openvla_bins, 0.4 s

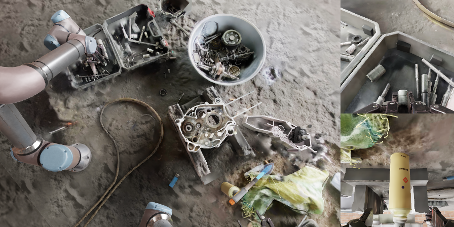R 339 451 859, -38 -72 58, -91 41 -8, 87. L -398 -304 1149, 41 49 77, -61 77 -16, 16. Camera 1097, 0 -21 -98

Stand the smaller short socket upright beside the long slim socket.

128 128 128 128 128 128 254 128 124 112 131 129 132 0
